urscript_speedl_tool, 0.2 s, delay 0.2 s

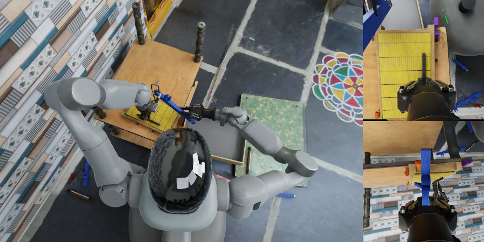R 18 1067 476, -94 25 23, -26 -9 -96, 20. L -169 1131 447, -1 100 0, -43 0 -90, 10. Camera 1533, 2 93 36, 100 -2 0

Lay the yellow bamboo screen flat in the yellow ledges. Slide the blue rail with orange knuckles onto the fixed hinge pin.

speedl(in_tool([0.000, 0.000, 0.000, 0.00, 0.00, 0.00]), a=5) # right
rq_move(255) # right
speedl(in_tool([0.000, 0.001, 0.018, 0.00, 0.00, 0.00]), a=5) # left
rq_move(255) # left
